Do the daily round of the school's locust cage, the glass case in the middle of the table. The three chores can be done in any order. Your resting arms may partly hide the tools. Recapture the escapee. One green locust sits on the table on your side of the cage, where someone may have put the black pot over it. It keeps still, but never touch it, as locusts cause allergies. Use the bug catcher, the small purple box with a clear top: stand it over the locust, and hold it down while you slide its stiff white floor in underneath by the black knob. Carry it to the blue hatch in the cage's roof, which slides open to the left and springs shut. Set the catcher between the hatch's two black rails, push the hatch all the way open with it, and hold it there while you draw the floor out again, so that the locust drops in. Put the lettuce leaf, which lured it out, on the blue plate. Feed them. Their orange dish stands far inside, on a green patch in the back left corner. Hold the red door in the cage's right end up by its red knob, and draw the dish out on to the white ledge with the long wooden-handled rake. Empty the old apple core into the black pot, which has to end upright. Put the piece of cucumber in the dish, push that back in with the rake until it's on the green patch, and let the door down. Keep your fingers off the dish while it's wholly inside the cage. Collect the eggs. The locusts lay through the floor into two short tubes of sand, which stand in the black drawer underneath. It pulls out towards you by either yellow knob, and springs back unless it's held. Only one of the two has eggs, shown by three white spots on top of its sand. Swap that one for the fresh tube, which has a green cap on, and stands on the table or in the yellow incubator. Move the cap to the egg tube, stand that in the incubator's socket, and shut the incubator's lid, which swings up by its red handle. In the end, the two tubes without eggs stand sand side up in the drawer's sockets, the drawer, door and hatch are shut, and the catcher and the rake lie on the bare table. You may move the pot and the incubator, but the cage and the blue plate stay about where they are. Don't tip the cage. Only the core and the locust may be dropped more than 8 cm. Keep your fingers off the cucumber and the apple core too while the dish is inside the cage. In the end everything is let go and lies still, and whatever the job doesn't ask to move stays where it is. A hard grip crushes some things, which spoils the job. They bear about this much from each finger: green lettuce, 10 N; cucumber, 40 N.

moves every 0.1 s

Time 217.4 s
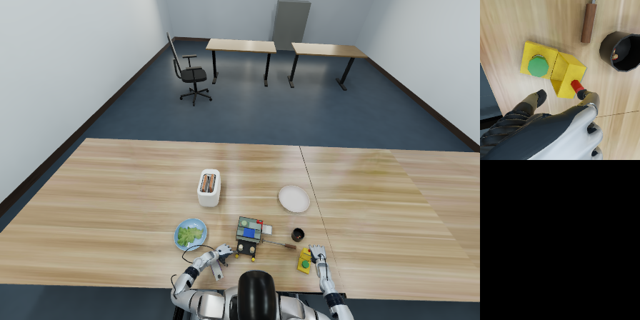C547 R606756318509599510509489599039e602713246 L499782316537588470566498575069e450735272

R495487496502480496506 L501501498
R495488496503479495506e500491494 L501500498
R496488496503479495505e500492495 L500500498
R497491494502479494506
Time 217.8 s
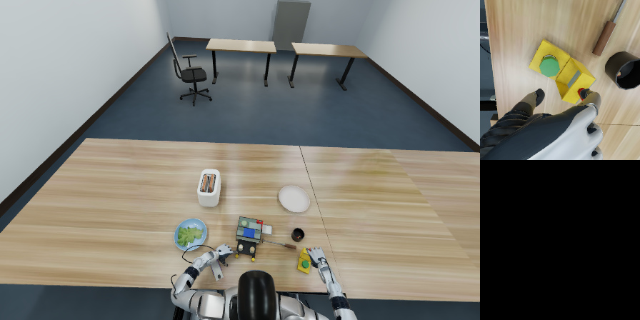C547 R603755313511599511481491598046e602708243 L499782316537588470566498575069e450735272

R497493493501480494505
R497504495502482495505
R498513498502485496500
R500517498501490497500
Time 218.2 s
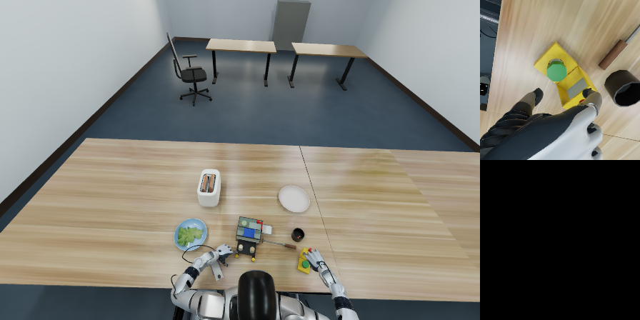C547 R601759310514598514460492591050e602707243 L499782316537588470566498575069e450735272

R502518498500495498500
R502515500
R503513502501499500500
R504509502
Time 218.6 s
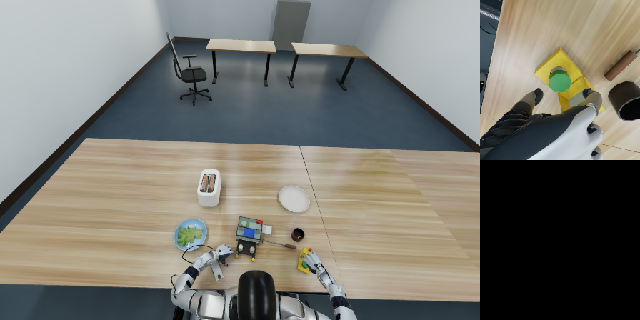C547 R601765309514598514456493589050e602710245 L499782316537588470566498575069e450735272

R504506503
R503506502
R503505504501500499500
R504505503
